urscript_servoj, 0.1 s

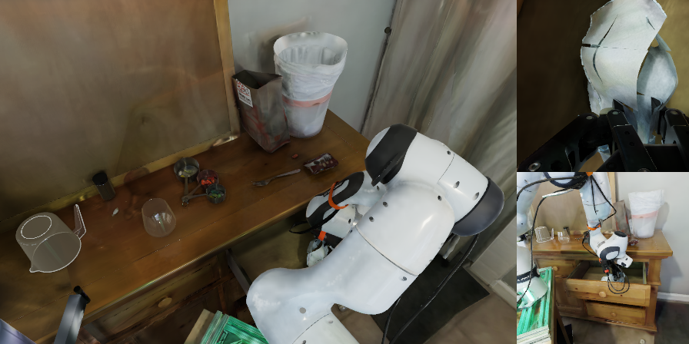R joints -29 45 26 -132 -19 169 18, 468 76 -176, -5 27 -96, 14 96 26, 29. Camera -198 -13 860, 62 30 -73, 42 -91 -1
servoj([-0.5030, 0.7813, 0.4459, -2.3114, -0.3345, 2.9522, 0.3153])
rq_move(170)

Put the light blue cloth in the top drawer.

servoj([-0.4907, 0.8278, 0.4297, -2.2960, -0.3475, 3.0125, 0.3151])
rq_move(255)
